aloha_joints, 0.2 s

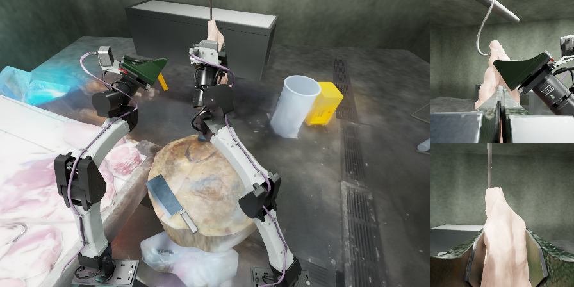R joints 41 131 150 37 33 -39, 478 -39 606, 71 -11 70, -14 -99 -1, 46. L joints -8 115 111 73 38 -60, 440 118 567, 19 -65 74, -96 -26 2, 0. Camera -126 -62 825, 69 1 -73, 5 -100 2
[-0.146, 2.004, 1.934, 1.275, 0.664, -1.040, 0.00, 0.721, 2.287, 2.625, 0.649, 0.582, -0.678, 0.53]

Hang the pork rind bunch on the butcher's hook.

[-0.146, 2.004, 1.934, 1.275, 0.664, -1.040, 0.00, 0.734, 2.225, 2.603, 0.606, 0.598, -0.687, 0.12]
